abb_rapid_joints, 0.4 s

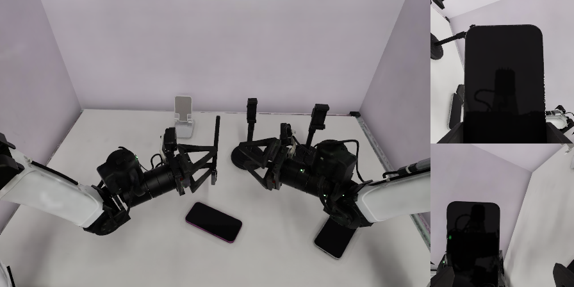R joints 41 92 35 55 -20 67, 300 -63 219, 49 87 -3, 31 -21 -93, 93. L joints -50 99 37 70 14 -75, 270 20 236, 43 -89 12, -31 -2 95, 72. Camera -170 4 676, 75 1 -67, 2 -100 1
T_ROB_R: MoveAbsJ [40.9,92.1,35.2,55.2,-19.6,66.9], vmax, fine, tool0;
T_ROB_R: g_MoveTo 93.2;
T_ROB_L: MoveAbsJ [-49.6,99.5,36.9,69.6,14.2,-75.3], vmax, fine, tool0;
T_ROB_L: g_MoveTo 71.8;

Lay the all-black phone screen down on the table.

T_ROB_R: MoveAbsJ [42.3,97.2,37.7,66.8,-24.7,75.6], vmax, fine, tool0;
T_ROB_R: g_MoveTo 94.4;
T_ROB_L: g_MoveTo 49.9;
